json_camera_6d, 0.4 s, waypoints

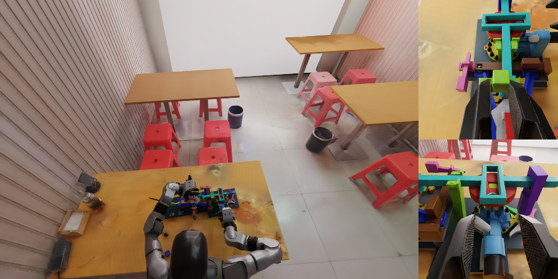R 79 368 979, -13 -52 84, 99 -14 6, 38. L -60 292 996, 79 26 56, 17 78 -61, 13. Camera 1085, -3 -67 -74
{"right": {"position": [0.079, 0.368, 0.979], "rotation": [-0.080, -0.843, -0.533, 0.989, -0.135, 0.065], "gripper": 0.038}, "left": {"position": [-0.060, 0.292, 0.996], "rotation": [0.587, -0.576, -0.569, 0.174, 0.776, -0.606], "gripper": 0.013}}

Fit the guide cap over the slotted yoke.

{"right": {"position": [0.078, 0.369, 0.978], "rotation": [-0.086, -0.844, -0.530, 0.988, -0.140, 0.062], "gripper": 0.037}, "left": {"position": [-0.009, 0.304, 1.005], "rotation": [0.468, -0.647, -0.601, 0.149, 0.729, -0.669], "gripper": 0.000}}
